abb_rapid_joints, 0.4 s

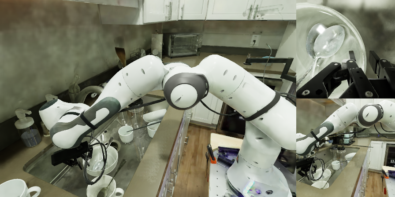R joints 14 57 3 -67 -6 114 66, 688 186 -141, -16 -10 -98, 71 68 -18, 29. Camera 232 539 479, 32 -82 -47, -93 -36 0
MoveAbsJ [14.3,57.5,2.6,-66.9,-5.9,114.2,66.2], vmax, fine, tool0;
g_MoveTo 29.3;

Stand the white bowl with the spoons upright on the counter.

MoveAbsJ [14.0,56.5,2.7,-69.4,-5.8,117.0,66.1], vmax, fine, tool0;
g_MoveTo 26.9;
